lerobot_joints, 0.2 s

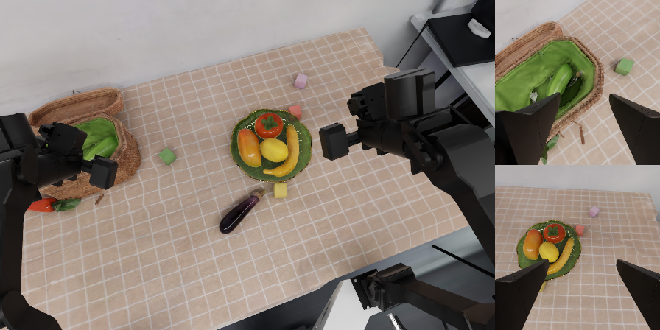R joints 0 77 80 -54 0 -1, 353 -299 254, 65 0 -76, 2 -100 1, 85. L joints 1 117 110 -52 14 35, 512 264 170, 51 -24 -83, -59 -80 -13, 60. Camera 146 2 756, 36 -13 -93, -33 -94 0
{"right_j1.pos": -0.1, "right_j2.pos": 76.6, "right_j3.pos": 80.4, "right_j4.pos": -53.7, "right_j5.pos": -0.2, "right_j6.pos": -1.2, "right_grip.pos": 99, "left_j1.pos": 0.8, "left_j2.pos": 116.6, "left_j3.pos": 110.3, "left_j4.pos": -52.2, "left_j5.pos": 14.1, "left_j6.pos": 35.3, "left_grip.pos": 70}

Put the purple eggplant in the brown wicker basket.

{"right_j1.pos": -0.1, "right_j2.pos": 76.6, "right_j3.pos": 80.4, "right_j4.pos": -53.7, "right_j5.pos": -0.2, "right_j6.pos": -1.2, "right_grip.pos": 100, "left_j1.pos": -4.5, "left_j2.pos": 106.6, "left_j3.pos": 93.5, "left_j4.pos": -46.4, "left_j5.pos": 14.6, "left_j6.pos": 35.2, "left_grip.pos": 76}
